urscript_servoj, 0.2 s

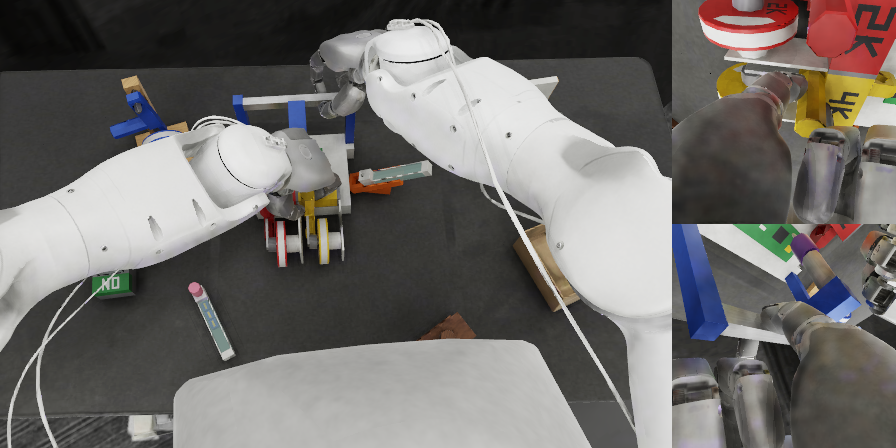R joints 94 -3 -47 43 -45 6 -1, 624 41 153, -2 34 -94, -100 -7 0, 10, tips -36 -84 195, -34 -101 192, -16 -72 106, 1 -77 95, 21 -84 84. L joints 82 -29 -21 75 -110 12 8, 496 64 77, 3 9 -100, 75 -66 -3, 18, tips -42 81 195, -41 108 195, -17 71 106, 1 78 96, 18 81 87. Camera 158 26 840, 37 0 -93, -1 -100 0
servoj([1.6493, -0.0439, -0.8180, 0.7506, -0.7830, 0.1114, -0.0153]) # right
rq_move(228) # right
set_thumb([-0.036, -0.084, 0.195]) # right
set_index([-0.034, -0.101, 0.192]) # right
set_middle([-0.016, -0.072, 0.106]) # right
set_ring([0.001, -0.077, 0.095]) # right
set_little([0.021, -0.084, 0.084]) # right
servoj([1.4280, -0.5072, -0.3600, 1.3142, -1.9112, 0.2097, 0.1318]) # left
rq_move(209) # left
set_thumb([-0.042, 0.081, 0.195]) # left
set_index([-0.041, 0.108, 0.195]) # left
set_middle([-0.017, 0.071, 0.106]) # left
set_ring([0.001, 0.078, 0.096]) # left
set_little([0.018, 0.081, 0.087]) # left

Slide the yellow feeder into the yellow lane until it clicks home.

servoj([1.6484, -0.0447, -0.8152, 0.7505, -0.7859, 0.1120, -0.0160]) # right
rq_move(255) # right
servoj([1.4284, -0.5083, -0.3592, 1.3149, -1.9135, 0.2091, 0.1191]) # left
rq_move(255) # left
